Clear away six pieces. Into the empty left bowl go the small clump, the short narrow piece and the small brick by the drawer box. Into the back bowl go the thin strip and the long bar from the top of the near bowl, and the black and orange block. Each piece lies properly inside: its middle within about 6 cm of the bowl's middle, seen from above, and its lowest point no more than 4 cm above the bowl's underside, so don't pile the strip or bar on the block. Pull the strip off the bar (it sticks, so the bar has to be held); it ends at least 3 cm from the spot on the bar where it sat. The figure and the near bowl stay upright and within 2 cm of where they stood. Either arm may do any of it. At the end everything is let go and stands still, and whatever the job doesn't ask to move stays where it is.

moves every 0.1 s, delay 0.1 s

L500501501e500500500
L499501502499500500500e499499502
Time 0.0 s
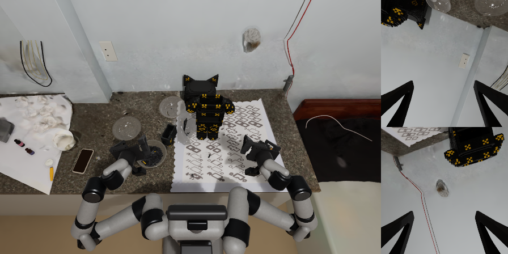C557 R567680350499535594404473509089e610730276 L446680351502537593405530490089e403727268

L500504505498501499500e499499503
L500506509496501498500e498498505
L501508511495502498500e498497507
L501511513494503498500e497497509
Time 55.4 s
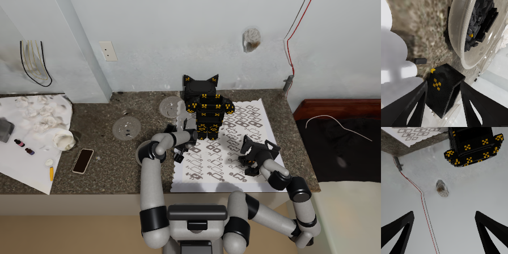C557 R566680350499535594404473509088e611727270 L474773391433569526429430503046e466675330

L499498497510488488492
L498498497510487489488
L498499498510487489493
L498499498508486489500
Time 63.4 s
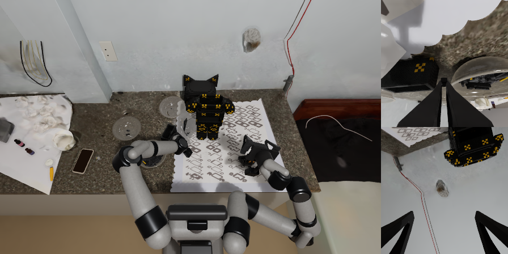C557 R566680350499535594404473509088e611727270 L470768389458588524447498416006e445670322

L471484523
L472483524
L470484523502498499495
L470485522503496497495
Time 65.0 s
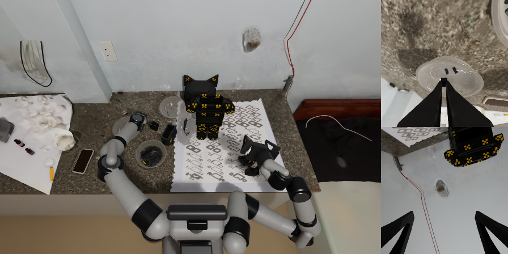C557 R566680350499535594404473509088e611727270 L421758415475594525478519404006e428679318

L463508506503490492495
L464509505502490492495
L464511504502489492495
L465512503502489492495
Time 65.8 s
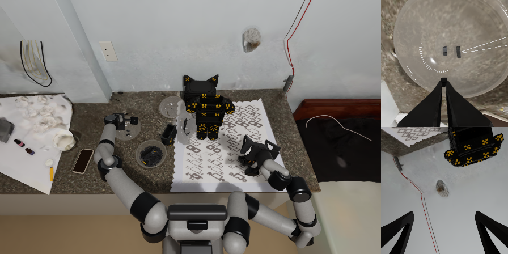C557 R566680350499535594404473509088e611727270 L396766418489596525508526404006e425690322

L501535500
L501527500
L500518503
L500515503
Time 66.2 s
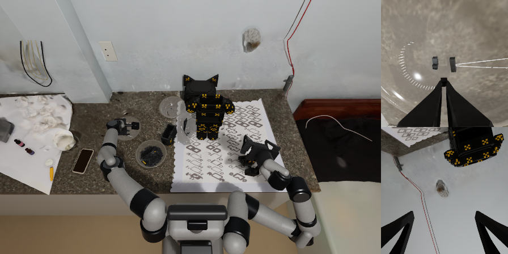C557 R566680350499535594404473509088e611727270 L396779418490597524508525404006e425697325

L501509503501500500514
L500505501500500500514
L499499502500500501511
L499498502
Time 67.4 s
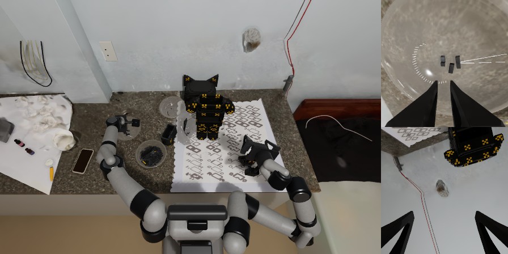C557 R566680350499535594404473509088e611727270 L397770419490596524507525403018e425694324

L497490499
L499502498e495502497
L499503498
L496503497
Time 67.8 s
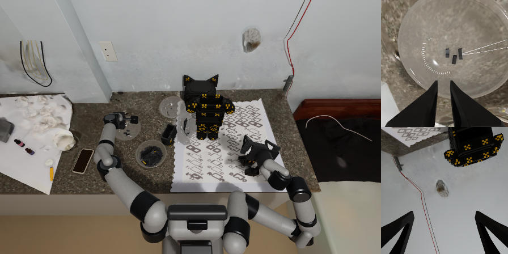C557 R566680350499535594404473509088e611727270 L398765420490596525506526404018e424691322

L495501497
L497500499
hold
hold
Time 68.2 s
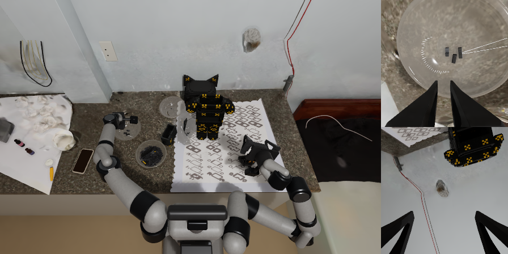C557 R566680350499535594404473509088e611727270 L396765419490596525508526404018e424691322

hold
hold
hold
hold
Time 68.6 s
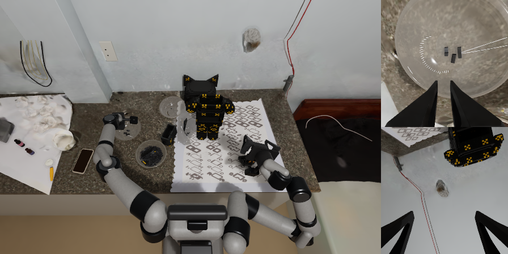C557 R566680350499535594404473509088e611727270 L396765419490596525508526404018e423691321

hold
L512498495500500499520
L524497490500500497520
L531494489500501496532
L530487491501500497522
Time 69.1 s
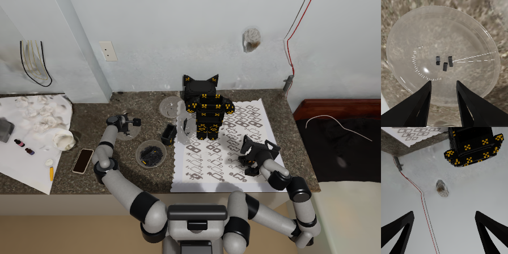C557 R566680350499535594404473509089e611727270 L403767415492597522508523403042e422689319

L530487491501500497533
L532489490501500496523
L532490490501500496523
L532490490501500497512
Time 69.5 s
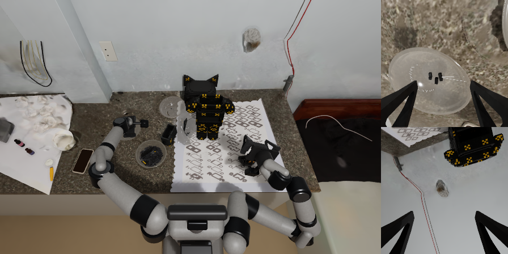C557 R566680350499535594404473509089e611727270 L416764410497598521509521403081e420684314

L532490491501501497506
L533491490501501497500
L532492490501500496500
L532492490501500496500e497496493
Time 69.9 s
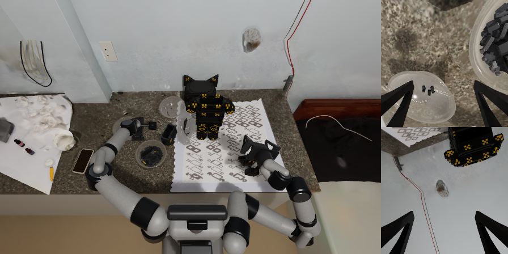C557 R566680350499535594404473509089e611727270 L430763405502598520509520402089e420680311

L532492491501500497500
L533493491500500496500
L534494491500500496500
L535492492501501497500
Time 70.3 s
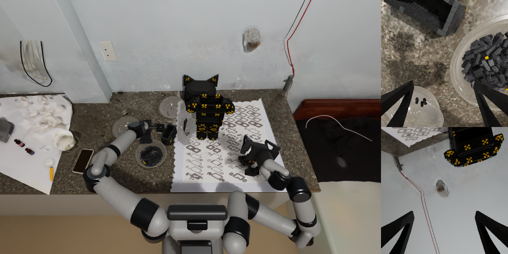C557 R566680350499535594404473509089e611727270 L442761400506598519510518402089e419679309

L536493492500501497500
L537495491500501496500
L538495492500501496500
L538494492500501496500
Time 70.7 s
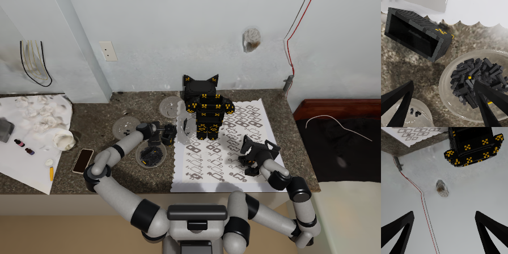C557 R566680350499535594404473509089e611727270 L455760395511598517511516402089e420678309

L538495493501501496500
L539495492501502496500e502503507
L539494493500502497500
L538497492500501496500
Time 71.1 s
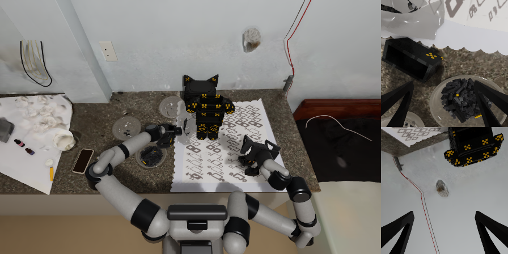C557 R566680350499535594404473509089e611727270 L469758391516597517511515402089e422678311

L538500490499501496500
L539500490499501496500
L540497493500501496500
L541498492500502496500
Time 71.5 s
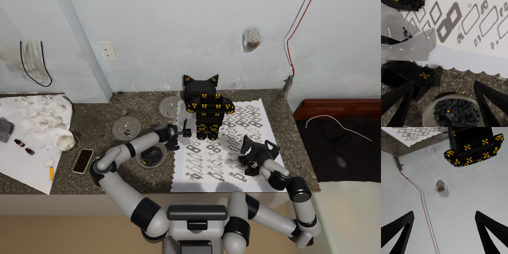C557 R566680350499535594404473509089e611727270 L482758387520597515512513402089e424679315

L539499491499502496500
L539499491499501496500
L539499492499501496500
L540500491499501496500e511514518
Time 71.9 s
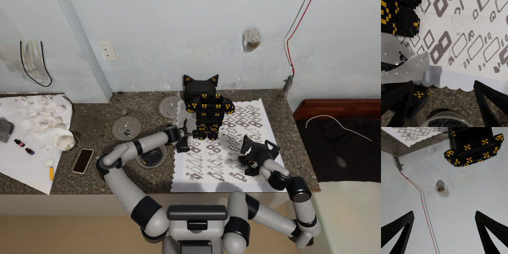C557 R566680350499535594404473509089e611727270 L498757384526596514512511401089e429682321

L540500491499501496500e512516518
L540501490499502496500
L540501490499502496500
L540499492499501496500
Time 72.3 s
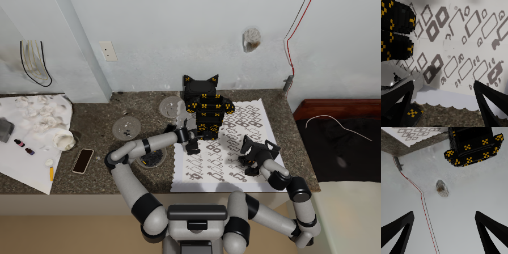C557 R566680350499535594404473509089e611727270 L511757381530595512512509401089e433686327

L540499493499501496500
L539500494499500496500
L539500494499500496500
L539501493499501496500
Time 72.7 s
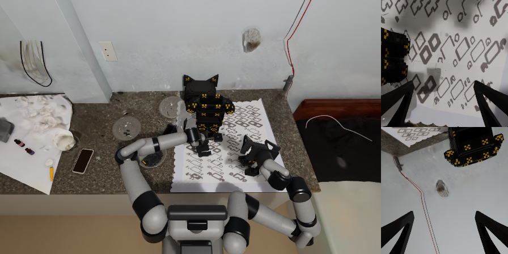C557 R566680350499535594404473509089e611727270 L526757378535593511511508401089e440691333

L538501494499501496500
L538500494499500496500
L539500495499500496500
L540500494499501496500
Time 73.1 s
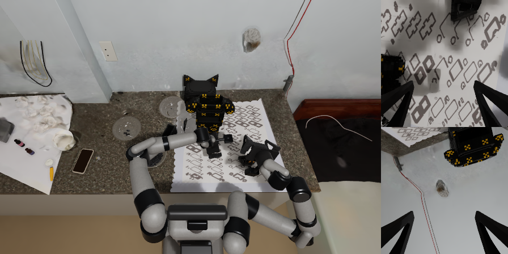C557 R566680350499535594404473509089e611727270 L540757376539592510511506401089e449696338

L540500494499501496500
L539500494499501495500
L539500494499500496500
L540500494499500496500
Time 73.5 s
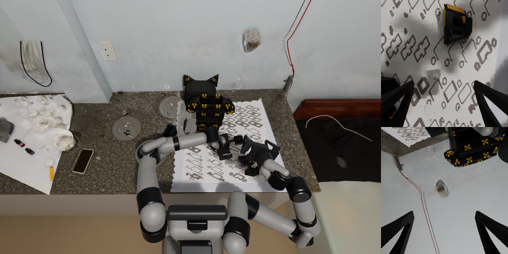C557 R566680350499535594404473509089e611727270 L554758374544590509510504401089e459701341

L541500494499501496500
L540500494499501495500
L540500496499500495500
L540499497500500495500
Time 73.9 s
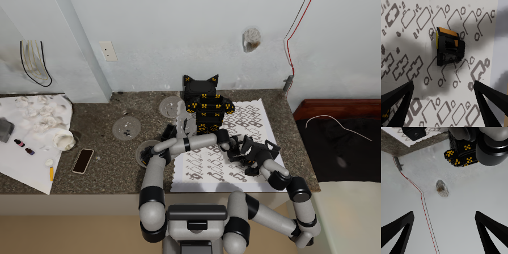C557 R566680350499535594404473509089e611727270 L568759371547588506510501401089e470704342

L528497497500501496500
L523501497500501496500
L522505500500500497500
L522507499500500497500
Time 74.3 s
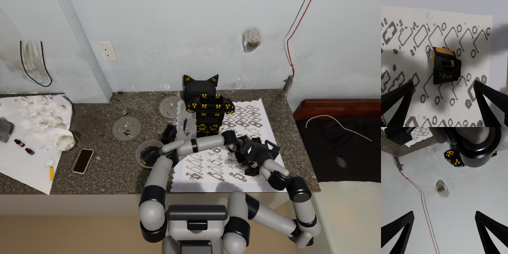C557 R566680350499535594404473509089e611727270 L578760372551586506511500401089e478706342

L518502496500501497500
L511506497
L506509500
L505510499
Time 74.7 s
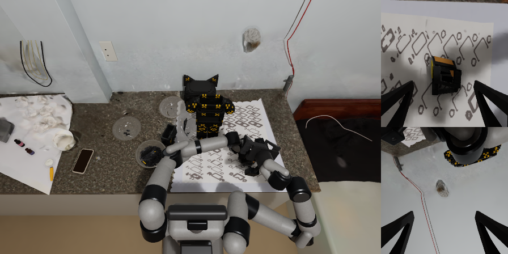C557 R566680350499535594404473509089e611727270 L582762371552585506510500401089e482707341

L506507499
L506506500
L505507500
L505507500
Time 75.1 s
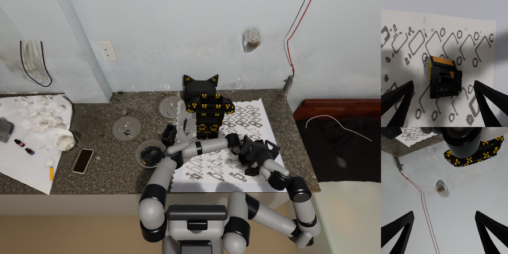C557 R566680350499535594404473509089e611727270 L583765370552585505510500401089e482709341

L505505501
L505501500
L504499500
L504499500
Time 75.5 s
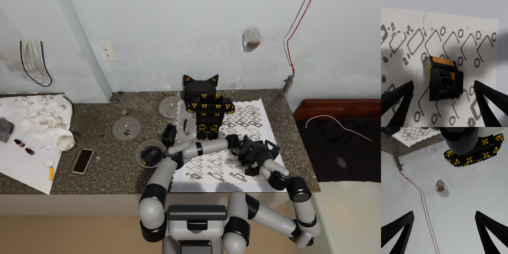C557 R566680350499535594404473509089e611727270 L583767370552585505510500401089e483710341

L504499500
L504499500
L502499500
hold
hold
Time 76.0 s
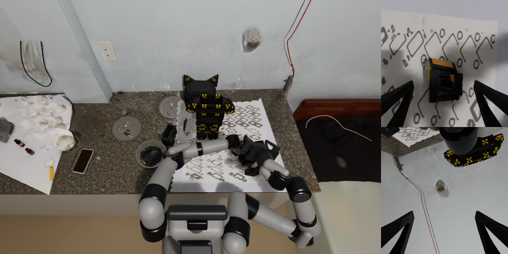C557 R566680350499535594404473509089e611727270 L584767370553585505510500401089e483710341

hold
L502508498
L504515497500498500500
L503519497
L502518498
L500517500
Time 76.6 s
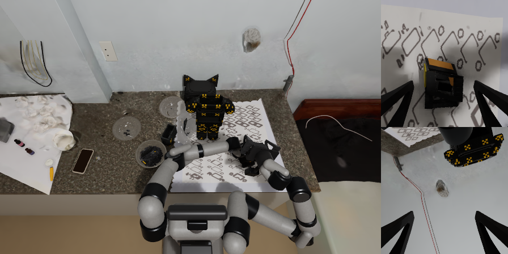C557 R566680350499535594404473509089e611727270 L585772369553585506511500401089e484713340

L500518500
L501510500500500500460
L501503499500500500460
L501498500500500500460
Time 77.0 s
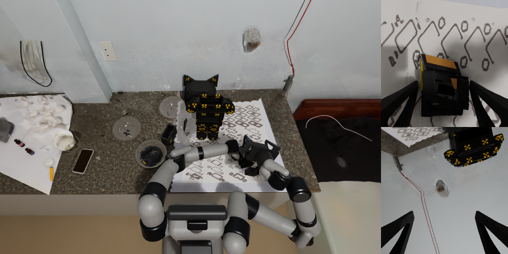C557 R566680350499535594404473509089e611727270 L585778369553585506512500401071e485716340

L501499500500500500460
L500499500500500500460
L500499500500500500460
L500490500
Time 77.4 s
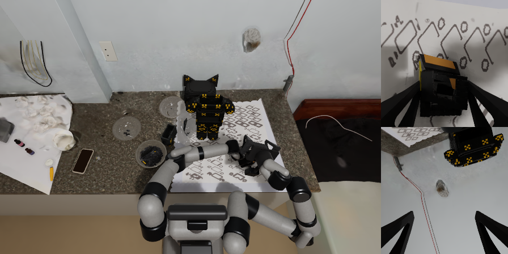C557 R566680350499535594404473509089e611727270 L585778369553585506512500401066e485715340

L500480500
L500469500
L499464500
L497468502
L496472502
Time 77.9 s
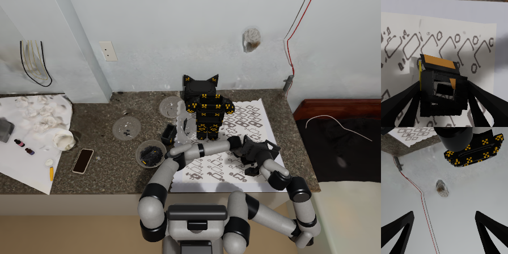C557 R566680350499535594404473509089e611727270 L587766369554584506511500401066e485711340

L496484501
L497494502
L496500502
L496501501
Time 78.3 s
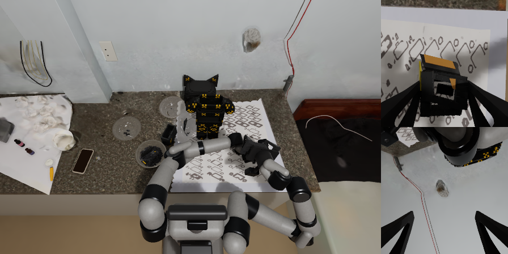C557 R566680350499535594404473509089e611727270 L587761369554584506511500401066e485708341

L497501501
L497501501
L498500501
hold
hold
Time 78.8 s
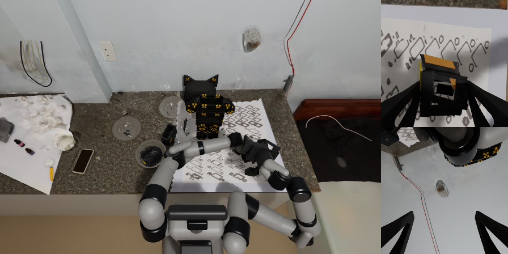C557 R566680350499535594404473509089e611727270 L586761369553585506511500401066e483708341

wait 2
L485498500500497500490
L470495500501495500490
L467496503500494500490
L466499505500493501490
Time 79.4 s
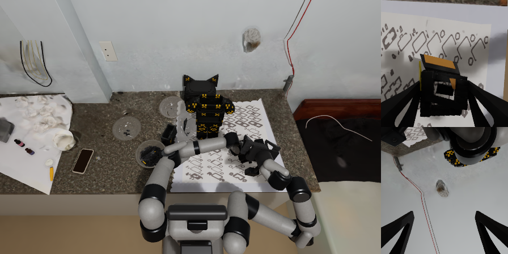C557 R566680350499535594404473509089e611727270 L579759369552585509515502401066e478710342

L466496503500493500490
L466496502500494500490
L464498504500494500490
L464498503500493500490
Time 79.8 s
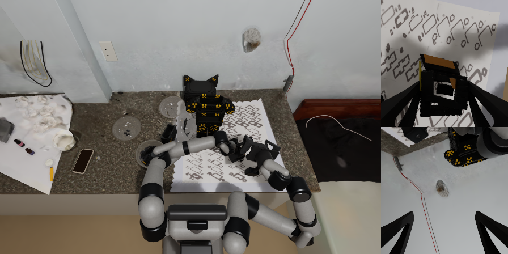C557 R566680350499535594404473509089e611727270 L566757370551585515523503403066e466713342

L464497504500493500490e466488496
L464497504500493500490e465474494
L464493509502493500490
L465492509503493499490
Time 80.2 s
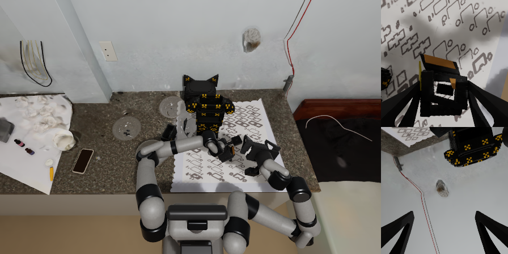C557 R566680350499535594404473509089e611727270 L551756370549586518532502405066e453708341

L465493508502493499490e469469486
L464494508502493500490
L466492510502493499490
L467494508501494498490e475476482
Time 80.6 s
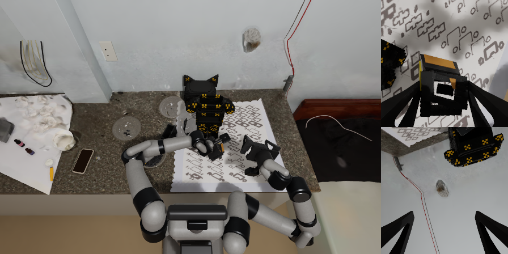C557 R566680350499535594404473509089e611727270 L536754373546585524540504409066e441698335

L466495510502493499490e476471479
L465493511502493499490
L468493510502494498490
L467495511501494498490e481481479
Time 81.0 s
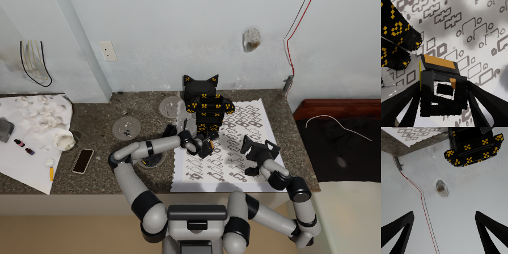C557 R566680350499535594404473509089e611727270 L521752376544585530550505413066e431689327

L468495512502494498490e485479478
L467493515503494499490
L466495517502493499490
L468496516502494498490
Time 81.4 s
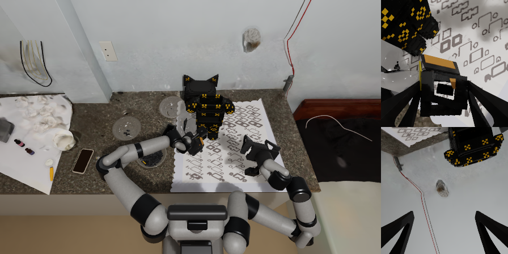C557 R566680350499535594404473509089e611727270 L509751380543584534556506417066e425685320

L470496518502494498490
L470497520502494498490e492492486
L472497522502494497490e494493488
L469497524503493498490
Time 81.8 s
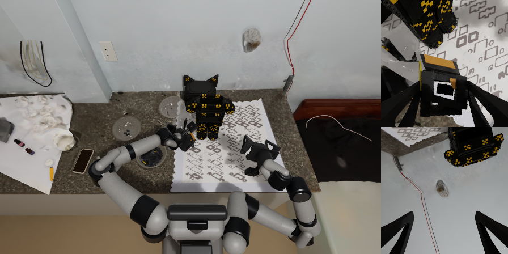C557 R566680350499535594404473509089e611727270 L496749388541582540563506423066e421683315

L471498525503493498490
L473500525502494498490
L475501527502494497490
L476502529502494497490
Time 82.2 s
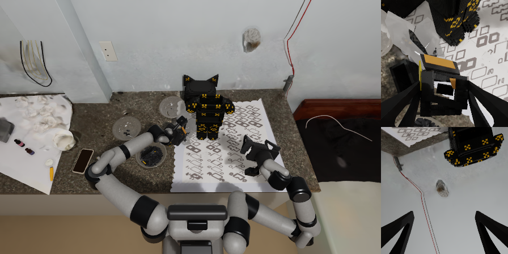C557 R566680350499535594404473509089e611727270 L485749397539580546570507429066e419682313

L478503530502494497490
L481503531502494497490
L487504532502495497490
L491505532502496497490
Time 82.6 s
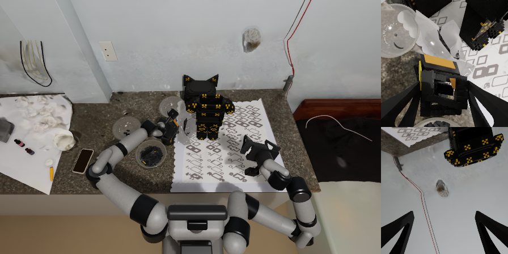C557 R566680350499535594404473509089e611727270 L475749408536578551577506436066e419685314

L493506533502496497490
L493507534502495497490
L497507534502495496490
L499508534502496496490
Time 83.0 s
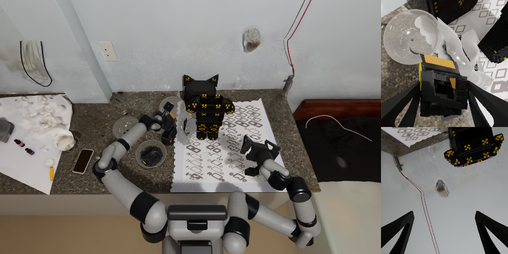C557 R566680350499535594404473509089e611727270 L470751421534576556582506443065e423689320

L502508535502496496490
L503509535502496497490
L507509535502496496490
L508510535502496496490
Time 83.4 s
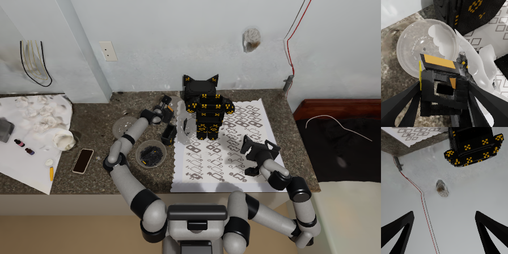C557 R566680350499535594404473509089e611727270 L468753437532573561587504450065e431695329

L510510535503496496490
L512510534502497496490
L513513533502497496490
L514514532502496496490e545514521
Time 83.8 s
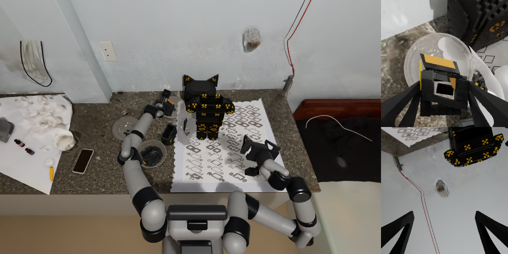C557 R566680350499535594404473509089e611727270 L468755450530570566590503457065e441699336

L515525521501498497490e538516516
L516537510
L511539503
L508534499
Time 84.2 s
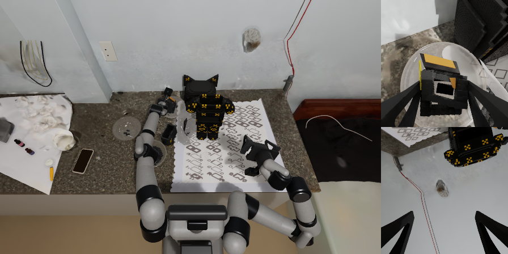C557 R566680350499535594404473509089e611727270 L470765458529568568592501460066e455705342

L507523499
L505518500
L504511500501501499519
L505507499500501499519
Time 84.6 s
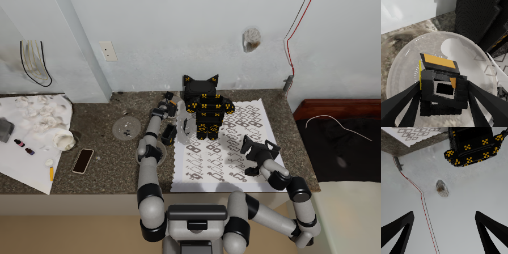C557 R566680350499535594404473509089e611727270 L471770459529567568592501460066e457708343

L503504499500501499517
L501503500
L501503499
L502503499
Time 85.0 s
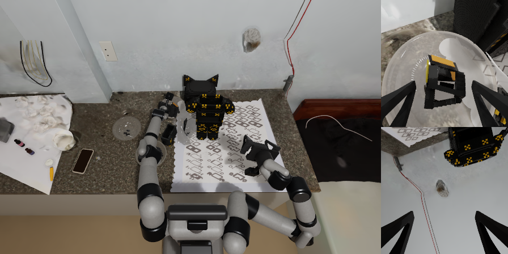C557 R566680350499535594404473509089e611727270 L471771458530567568591500459083e457708343

hold
L499493497
L499486494
L492471494
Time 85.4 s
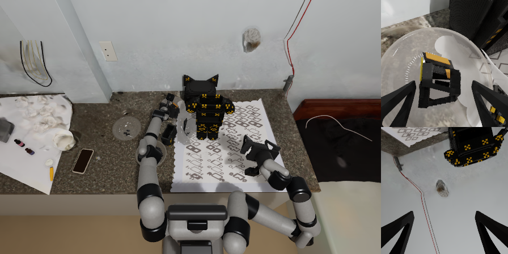C557 R566680350499535594404473509089e611727270 L474772456532568566590499457083e454707342

L489459494e466486489
L488464488e461489486
L487477481
L486491486
